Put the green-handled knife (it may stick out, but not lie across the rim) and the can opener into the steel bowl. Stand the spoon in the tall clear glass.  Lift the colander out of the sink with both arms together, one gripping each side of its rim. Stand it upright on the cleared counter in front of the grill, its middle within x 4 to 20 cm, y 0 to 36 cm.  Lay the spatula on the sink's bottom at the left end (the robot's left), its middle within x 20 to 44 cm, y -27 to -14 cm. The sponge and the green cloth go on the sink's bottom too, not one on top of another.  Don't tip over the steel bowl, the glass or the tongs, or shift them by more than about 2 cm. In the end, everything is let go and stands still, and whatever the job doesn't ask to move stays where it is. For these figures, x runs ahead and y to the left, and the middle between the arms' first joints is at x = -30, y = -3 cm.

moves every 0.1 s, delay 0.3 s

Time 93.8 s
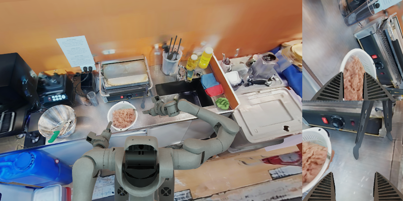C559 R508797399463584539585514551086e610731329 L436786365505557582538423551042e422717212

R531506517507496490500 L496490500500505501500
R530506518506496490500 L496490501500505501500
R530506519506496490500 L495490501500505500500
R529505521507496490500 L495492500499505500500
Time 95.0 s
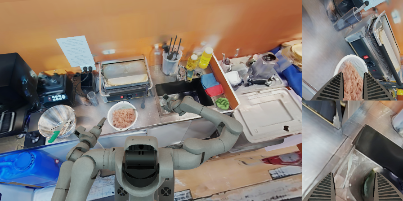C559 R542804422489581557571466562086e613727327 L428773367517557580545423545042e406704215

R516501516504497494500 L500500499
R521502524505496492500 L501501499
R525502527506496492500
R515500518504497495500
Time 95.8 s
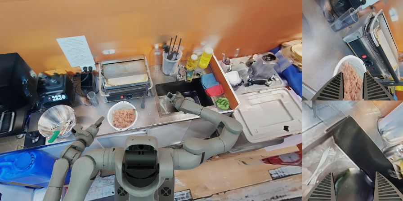C559 R560807438499575566554444563086e614727326 L426771367521557579547423543042e403702217

R509497522505496496500
R515499528506495493500
R520500531506496492500 Le503505499
R509497522504497496500 Le503506499
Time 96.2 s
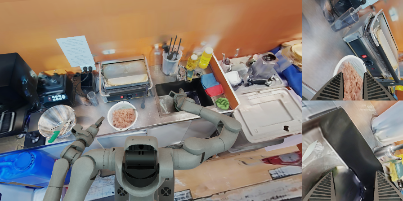C559 R567808447503570571544435562086e613727327 L426772367521557579547423543042e404702217

R509498522504497496500
R513499528506495493500
R517500531506495492500
R509498522504497496500
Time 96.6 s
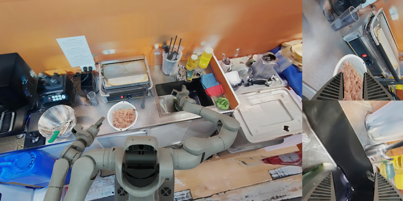C559 R575809457506565576535427559086e613728327 L427772367521558579548423543042e404702216

R509498522504497496500e495508502
R513499528506495493500e493510503
R516507525505495493500
R508506517503496496500
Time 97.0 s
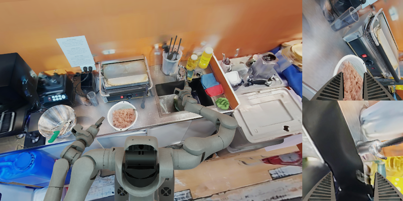C559 R582808467508558581524420555086e611729329 L427772367521557579548423543042e404703216

R506503515503497496500
R506502516503497496500
R505501515503497497500
R503500513502497498500 Le503505499
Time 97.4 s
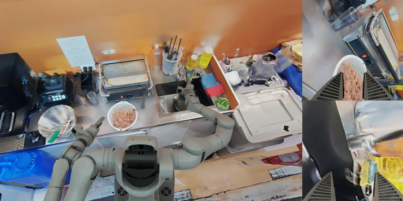C559 R588810475509553584514416552086e609731330 L427772367521557579548423543042e404703216

R501500511502498498500 Le503506499
R500499509502498498500
R498498508
R499498507502499499500
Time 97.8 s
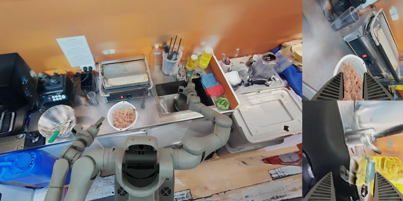C559 R592811480510550586509414550086e607733332 L427772367521557579548423543042e405704216

R499498507
R498499506501498499500
R498500506
R497499505
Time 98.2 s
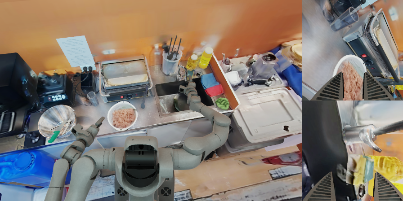C559 R594810482510549587507413548086e606733333 L427772367521557579548423543042e405704216

R496497504
R495497502
R495498502
R495498502
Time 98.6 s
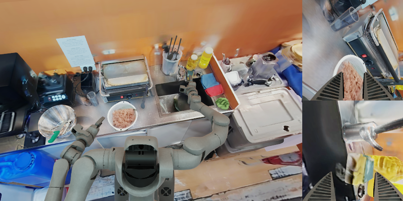C559 R595811483510548587505413548086e605734334 L427772367521557579548423543042e405704216

R495498502
R495498502
R495498502
R497498501
R498498501
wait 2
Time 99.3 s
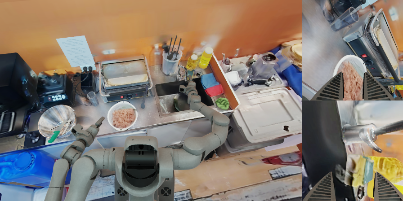C559 R594811484509548587505412548086e604734335 L427772367521557579548423543042e405704216

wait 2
R500506514
R502512527
R500510523
R497510509
R498513500
R499514498
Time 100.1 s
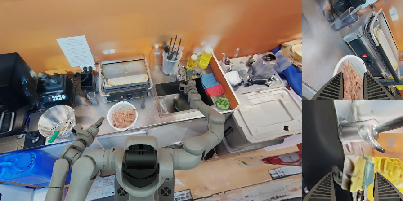C559 R594813491509548587505412548086e599736338 L427772367521557579548423543042e405704216

R499512498
R500507499
R500505499
R501504495
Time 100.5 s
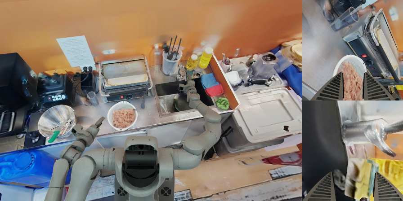C559 R594817491509548587505412548086e596738339 L427772367521557579548423543042e405704216

R503503491
R505503491
R507504493
R506498497503501499495
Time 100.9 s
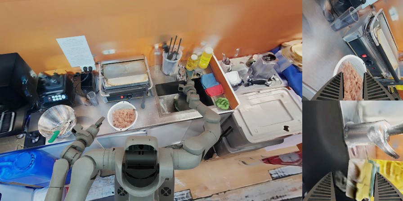C559 R593817490508548588505412548086e596739339 L427772367521557579548423543042e405704216

R506493501506501499495
R505491502507501499490
R504491503507501499490
R502496501504500499490
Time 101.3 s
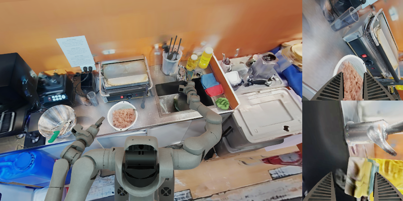C559 R594815490508544590504410544082e597739338 L427772367521557579548423543042e405704216

R502501499501500500490
R501502498500500500490
R502502498500501500490
R502502499500501500490
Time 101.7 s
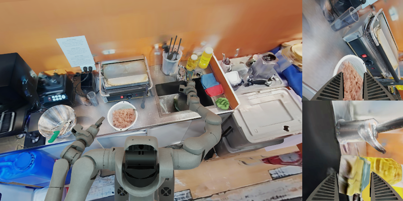C559 R595812491509538592504407538065e597740337 L427772367521557579548423543042e405704216

R503502499499501500490
R503502499499500500490
R503501499500500500490
R503500499500501500490
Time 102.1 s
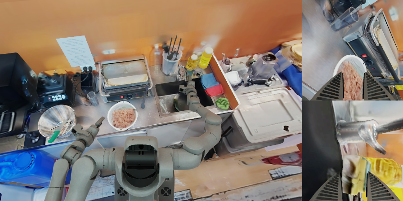C559 R594813491509538592504408538051e597740337 L427772367521557579548423543042e405704216

R503500499500501500495
R503501499500501500495
R504493491500501500495
R504484483501501501505
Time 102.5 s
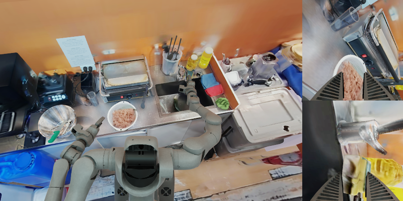C559 R594813491509538592504408538050e598740336 L427772367521557579548423543042e405704216

R508479480
R510478480
R509486488e512497487
R508495496e503503493
